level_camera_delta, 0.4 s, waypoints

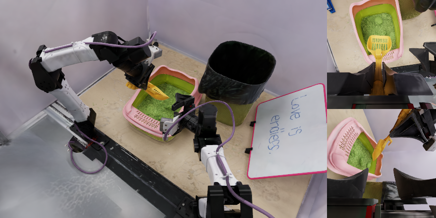R 46 705 594, -68 17 71, 5 -96 28, 77. L -81 669 668, 43 80 41, 70 -1 -71, 22. Camera 938, 0 78 63, 100 0 0

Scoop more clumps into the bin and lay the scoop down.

R496581458468513460501 L519521493466485521478
